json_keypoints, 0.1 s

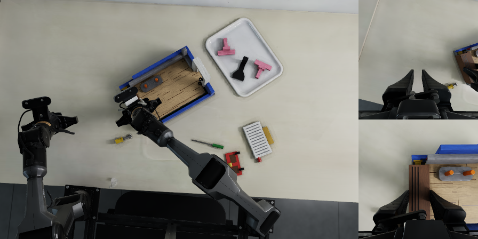R 337 138 47, 33 23 -92, 55 -83 0, 50. L 268 377 161, 40 10 -91, 24 -97 0, 22. Camera 127 -26 1315, 14 1 -99, 7 -100 0
{"right": {"points": [297.3, 111.1, 156.9, 317.6, 167.5, 47.2, 356.7, 108.8, 46.8]}, "left": {"points": [220.7, 365.7, 270.4, 273.3, 356.9, 160.8, 263.0, 397.6, 160.7]}}

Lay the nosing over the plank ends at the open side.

{"right": {"points": [306.4, 116.6, 156.9, 338.0, 155.7, 47.0, 354.4, 131.4, 47.0]}, "left": {"points": [220.6, 365.7, 270.1, 273.1, 356.7, 160.6, 262.8, 397.7, 160.4]}}
